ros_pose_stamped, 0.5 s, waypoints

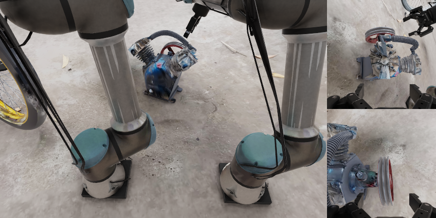R 658 -65 246, -4 39 -92, 93 -31 -18, 88. L 514 251 301, -4 -73 -68, -33 -64 70, 87. Camera -338 5 751, 69 4 -72, 4 -100 -2
right_pose: {position: {x: 0.6584, y: -0.0650, z: 0.2464}, orientation: {x: -0.805, y: -0.558, z: -0.096, w: 0.178}}
right_gripper: {position: 0.0876}
left_pose: {position: {x: 0.5140, y: 0.2506, z: 0.3013}, orientation: {x: 0.903, y: -0.159, z: 0.050, w: 0.396}}
left_gripper: {position: 0.0873}

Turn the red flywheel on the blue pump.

right_pose: {position: {x: 0.6583, y: -0.0659, z: 0.2478}, orientation: {x: -0.804, y: -0.559, z: -0.096, w: 0.178}}
left_pose: {position: {x: 0.5143, y: 0.2517, z: 0.3006}, orientation: {x: 0.903, y: -0.161, z: 0.049, w: 0.396}}
left_gripper: {position: 0.0875}
